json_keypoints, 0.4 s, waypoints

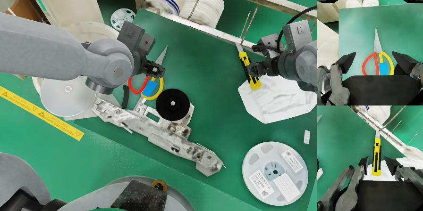R 553 -151 55, 33 25 -91, 61 -79 0, 46. L 456 151 55, 50 -7 -87, -14 -99 0, 98. Camera 125 -8 780, 28 11 -95, 35 -94 0
{"right": {"points": [512.9, -181.8, 164.2, 532.3, -125.0, 55.2, 572.8, -177.5, 55.2]}, "left": {"points": [396.0, 159.2, 158.7, 447.6, 92.6, 54.9, 463.6, 209.1, 54.8]}}

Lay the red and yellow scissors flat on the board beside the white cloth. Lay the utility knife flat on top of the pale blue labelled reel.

{"right": {"points": [513.9, -181.1, 165.4, 533.3, -123.7, 56.4, 574.6, -177.2, 56.6]}, "left": {"points": [394.1, 138.7, 157.8, 447.2, 73.0, 53.9, 459.3, 190.8, 53.2]}}
